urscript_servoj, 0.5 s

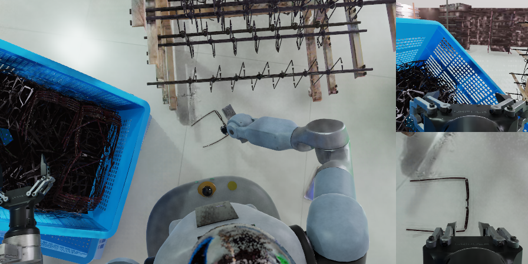R joints -20 64 -68 59 91 -24 27, 390 -166 102, 18 3 -98, 31 -95 3, 41. L joints 132 -69 -97 -141 -65 13 13, 317 433 760, 97 2 -23, 2 -100 0, 104. Camera 171 21 1525, 15 -3 -99, -21 -98 0
servoj([-0.3512, 1.1119, -1.1944, 1.0294, 1.5922, -0.4220, 0.4658]) # right
rq_move(153) # right
servoj([2.3015, -1.2014, -1.6929, -2.4677, -1.1374, 0.2214, 0.2346]) # left
rq_move(0) # left

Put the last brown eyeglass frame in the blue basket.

servoj([-0.4311, 1.3698, -1.2366, 0.5203, 1.5187, -0.3310, 0.2180]) # right
